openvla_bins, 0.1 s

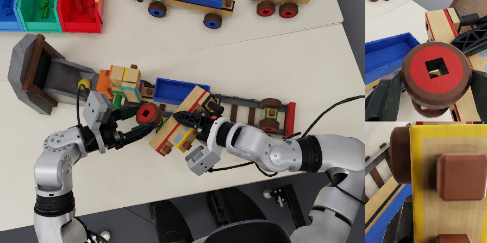R -3 -3 662, -78 -26 57, -43 -42 -79, 31. L -75 -9 636, 87 -35 35, 50 62 -60, 51. Camera 822, 0 -23 -97

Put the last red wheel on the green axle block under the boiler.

128 128 128 128 128 128 0 129 128 129 129 131 134 30
